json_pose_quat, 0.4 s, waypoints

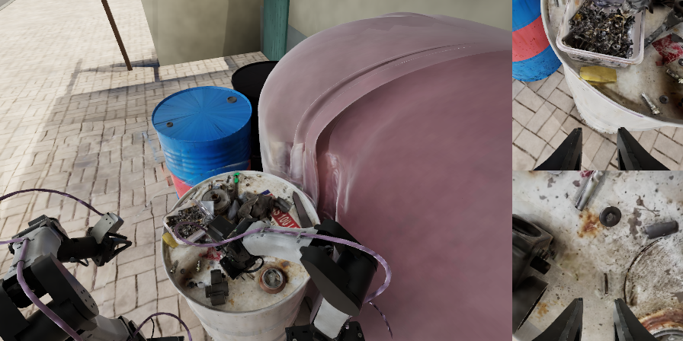R 195 -16 67, 10 13 -99, 62 -79 -4, 19. L 264 317 157, 49 -53 -69, -68 -73 7, 23. Camera -128 -63 834, 70 -4 -72, -7 -100 -2
{"right": {"position": [0.195, -0.016, 0.067], "rotation": [0.043, -0.942, -0.324, -0.069], "gripper": 0.019}, "left": {"position": [0.264, 0.317, 0.157], "rotation": [0.175, 0.860, -0.325, 0.351], "gripper": 0.023}}

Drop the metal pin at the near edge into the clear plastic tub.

{"right": {"position": [0.195, -0.020, 0.042], "rotation": [0.033, -0.945, -0.320, -0.059], "gripper": 0.020}, "left": {"position": [0.267, 0.316, 0.162], "rotation": [0.175, 0.855, -0.327, 0.364], "gripper": 0.022}}
